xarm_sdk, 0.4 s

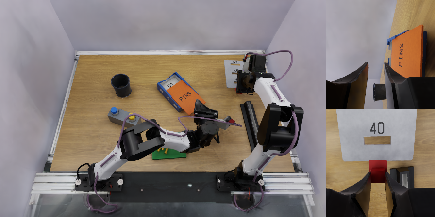R 420 -347 109, 57 -3 -82, -6 -100 0, 22. L 321 -136 137, 98 -19 -8, -11 -14 -99, 25. Camera -172 17 979, 49 1 -87, 0 -100 -1
right.set_servo_cartesian([420.3, -346.6, 108.5, -180.0, -34.8, -3.4])
right.set_gripper_position(217)
left.set_servo_cartesian([320.6, -136.2, 136.9, -94.6, -8.8, -100.3])
left.set_gripper_position(248)

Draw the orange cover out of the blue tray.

right.set_servo_cartesian([420.3, -346.6, 108.7, -180.0, -34.8, -3.4])
right.set_gripper_position(5)
left.set_servo_cartesian([303.7, -136.0, 53.1, -90.3, 0.3, -91.3])
left.set_gripper_position(256)
